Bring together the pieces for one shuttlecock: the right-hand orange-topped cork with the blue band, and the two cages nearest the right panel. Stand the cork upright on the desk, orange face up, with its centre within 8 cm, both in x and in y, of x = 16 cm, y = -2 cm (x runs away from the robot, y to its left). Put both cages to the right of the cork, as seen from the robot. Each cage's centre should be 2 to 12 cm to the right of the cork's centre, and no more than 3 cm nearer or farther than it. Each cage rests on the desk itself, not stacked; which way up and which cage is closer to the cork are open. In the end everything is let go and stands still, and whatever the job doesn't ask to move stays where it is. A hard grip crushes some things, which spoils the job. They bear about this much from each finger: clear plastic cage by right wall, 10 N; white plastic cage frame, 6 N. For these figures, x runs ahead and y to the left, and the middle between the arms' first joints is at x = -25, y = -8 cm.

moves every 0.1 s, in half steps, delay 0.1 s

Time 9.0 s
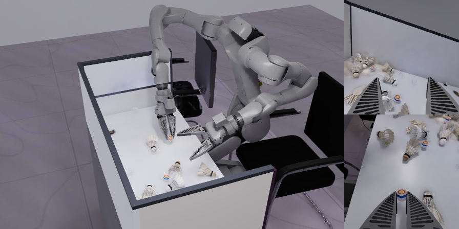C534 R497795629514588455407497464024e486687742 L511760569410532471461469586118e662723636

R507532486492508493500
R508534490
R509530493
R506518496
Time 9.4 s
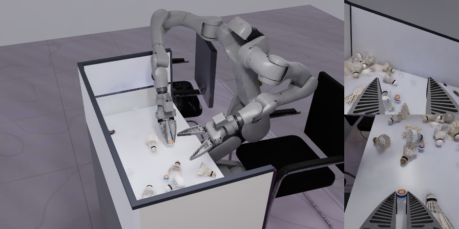C534 R498800626516585449405499469024e489693746 L511760569410532471461469586118e662723636

R503516499
R502516501
R502516501e505516504
R502514501
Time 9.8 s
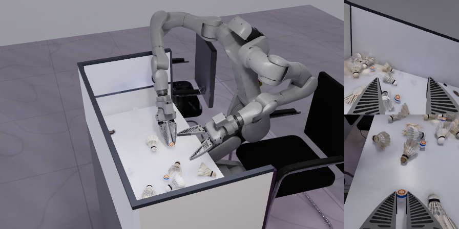C534 R499802626516585449405499469024e488695745 L511760569410532471461469586118e662723636

R501514503
R499514502
R500514500
R500508500
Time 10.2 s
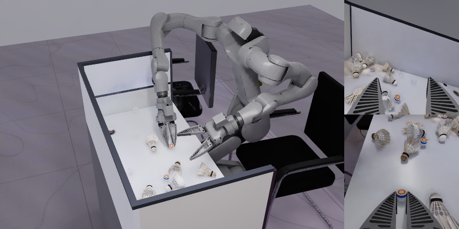C534 R499805626516585449405500469024e489697745 L511760569410532471461469586118e662723636

R501504498
hold
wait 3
R500502500498500499523
R500502500498500499523
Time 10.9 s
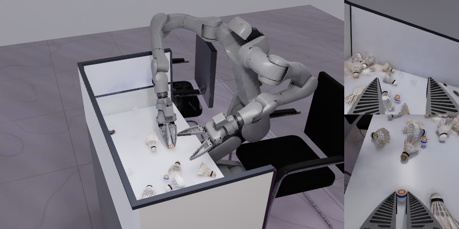C534 R499805626516584449405499469028e489697745 L511760569410532471461469586118e662723636

R501502503500502500514
hold
R503502503
hold
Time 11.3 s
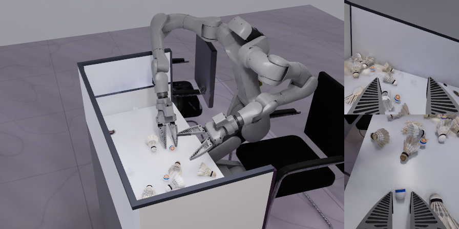C534 R498805625516584448405499469046e489698745 L511760569410532471461469586118e662723636

hold
hold
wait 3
R508476490506492502500
R514452480513482505500
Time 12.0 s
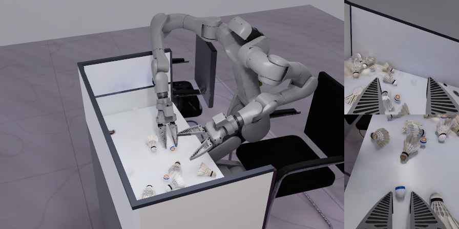C534 R499805626516585450405500469046e488697744 L511760569410532471461469586118e662723636

R508464460511482506500
R507498458508488507500
R508520467503494503500
R510528474
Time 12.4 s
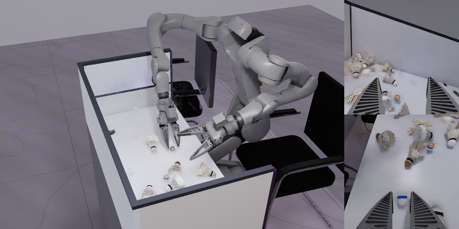C534 R501802621518589457408500461046e482693733 L511760569410532471461469586118e662723636

R502516482497500501495
R500502487497498501495e501516496
R498496489497498501494e501510498
R498498495499500502494
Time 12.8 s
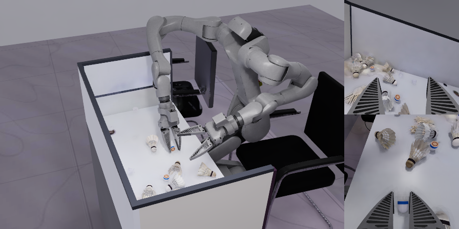C534 R503805619519589458408500460040e482697730 L511760569410532471461469586118e662723636

R495498496499500502494
R498496495500500500494
R498496495500500500494
R498496495499500502494
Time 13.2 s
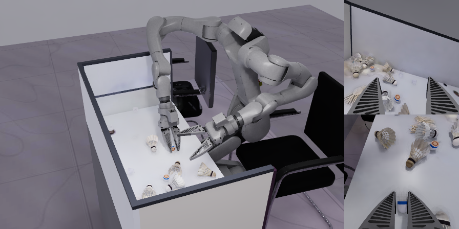C534 R503806618518589458408500460029e482697730 L511760569410532471461469586118e662723636

R498498499500500500494
R500498500500500500494
hold
hold
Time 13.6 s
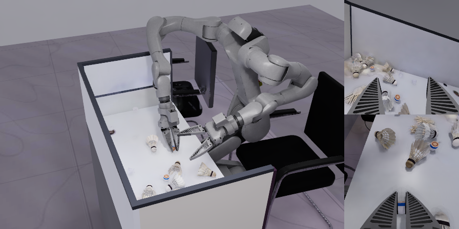C534 R503805618518589458408500460020e482697730 L511760569410532471461469586118e662723636

hold
hold
R497464501
R497430503
R493442508512500507500
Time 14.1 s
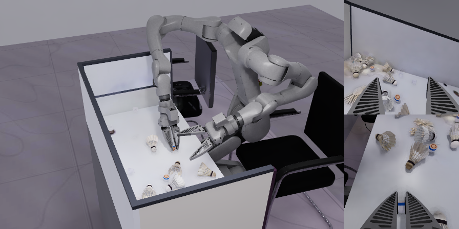C534 R503801618518589458408500460019e481695729 L511760569410532471461469586118e662723636

R490470516526502511500e480470433
R491490514533502514500e479478401
R494500517536502513500
R495500515535502515500
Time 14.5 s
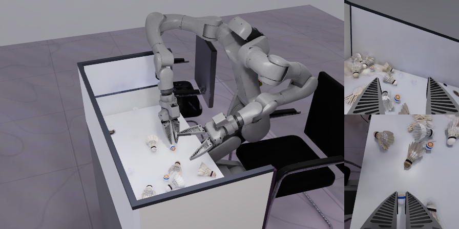C534 R502794621512596474407501463019e478688716 L511760569410532471461469586118e662723636

R491500512537502516500
R491502512537502516500e518448368
R490500509535502515500e530442371
R483498506534502517500
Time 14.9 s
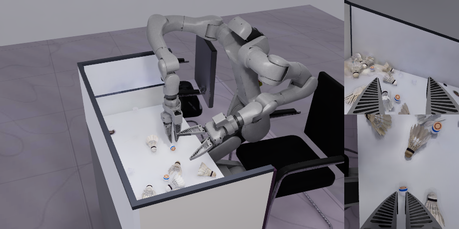C534 R501795625504600496406503466019e479683695 L511760569410532471461469586118e662723636

R486500508536502517500
R491506512537502516500
R495508513537502516500e584478380
R491520507523500513500e566484418
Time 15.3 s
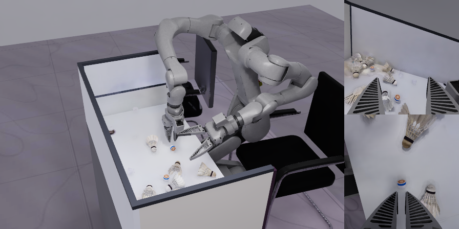C534 R500795628494597525405502469019e490678669 L511760569410532471461469586118e662723636

R486526493507496509500
R490530498505498504500
R495528502e518502481
R498524506e516492487
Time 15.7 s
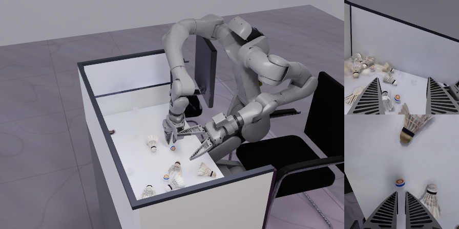C534 R498799629489594533405500469019e498678660 L511760569410532471461469586118e662723636

R498516495
R497514497
R498514499
R498516499
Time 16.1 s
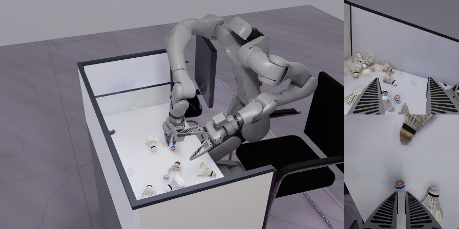C534 R498802629489594533405500469019e499678658 L511760569410532471461469586118e662723636

R498518499
R496518499e507502494
R496514499e507498494
R499504497
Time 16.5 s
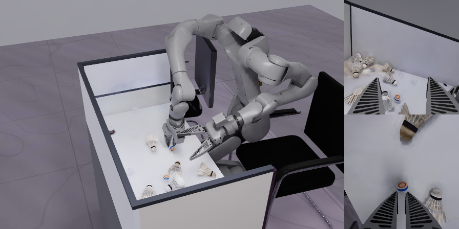C534 R498804629489594533405500469019e500679658 L511760569410532471461469586118e662723636

R496502499
R496502501
R496504501
R496504501
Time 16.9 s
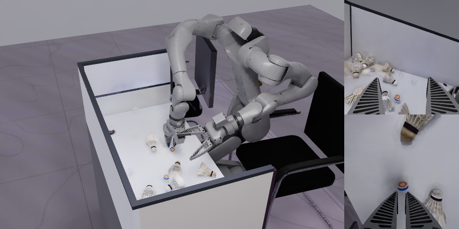C534 R498804629489594533405500469019e500678657 L511760569410532471461469586118e662723636

hold
hold
hold
R500500500500500500525
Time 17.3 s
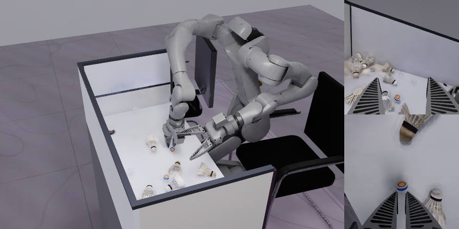C534 R498805629489594533405500469019e500678657 L511760569410532471461469586118e662723636

R500500500500500500525
R500500500500500500514
hold
hold
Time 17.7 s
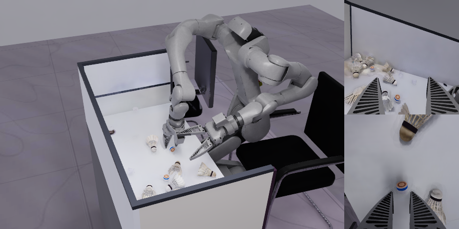C534 R498805629489594533405500469043e500678657 L511760569410532471461469586118e662723636

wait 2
R504500484502490501500
R507500469504480501500
R512500468504478501500
R520504482504484499500
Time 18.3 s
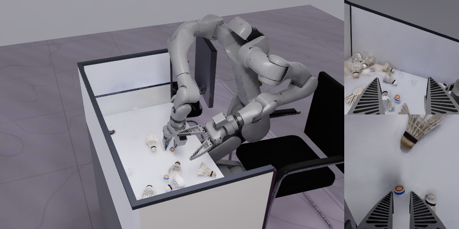C534 R497804625485593533408499460043e502681655 L511760569410532471461469586118e662723636

R514504492503492499495
R511502500503498499495
R503498499500500500494
R503500499500500500494
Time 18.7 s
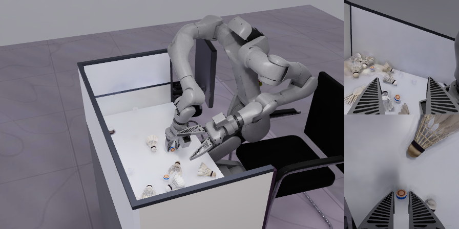C534 R499805623483593533411500455037e503687654 L511760569410532471461469586118e662723636

R502500501500500500494
R504500501500500500494
R501498503500500500494
R504500501500500500494
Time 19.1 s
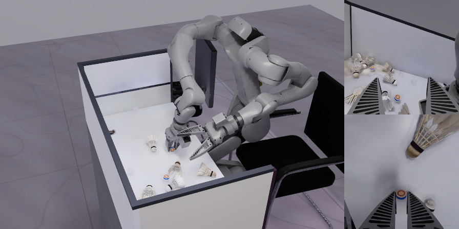C534 R499805623483593533411499455027e503687654 L511760569410532471461469586118e662723636

R502500501500500500494
R501500498500500500494
R501500498500500500495
R498500499500500500507
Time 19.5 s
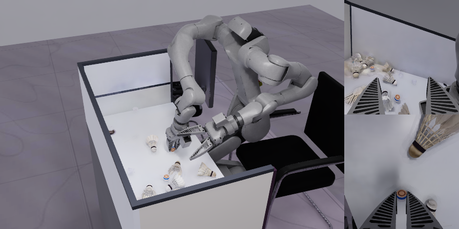C534 R500805623483593533411500455024e503686655 L511760569410532471461469586118e662723636

R496474499491496495500
R497450497483492487500
R483442483476490483500
R470446470473488480500e445404580
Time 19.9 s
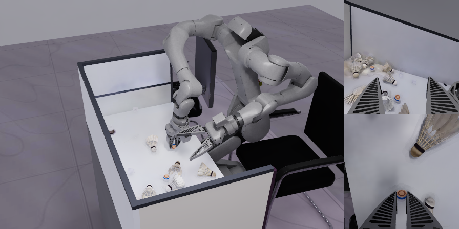C534 R500799622488596526413502451024e497680661 L511760569410532471461469586118e662723636

R463462457470488478500e453424581
R450472444468488482500 L504516501
R455488449471488481500 L503506499
R454494445472488479500
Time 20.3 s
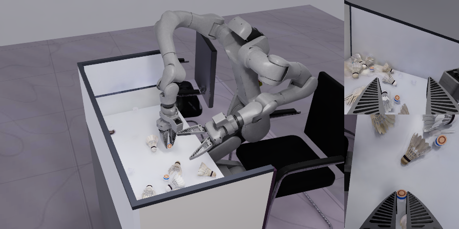C534 R494794613501600506418504443024e487669676 L510759569410532471461469586119e662723636

R455494443472488479500
R455496443472488477500
R456498446472486477500e477560547
R456502446472488479500e483574536
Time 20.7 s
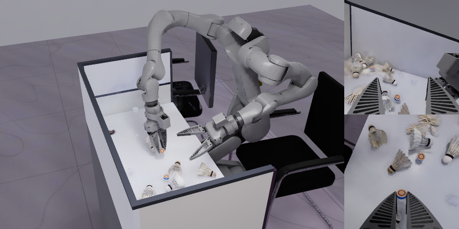C534 R485792601516598487424504435024e482674686 L511760569410532471461469586119e662723636

R463502444470488476500
R460500445472486477500
R468504459472488477500
R481510472472490477500
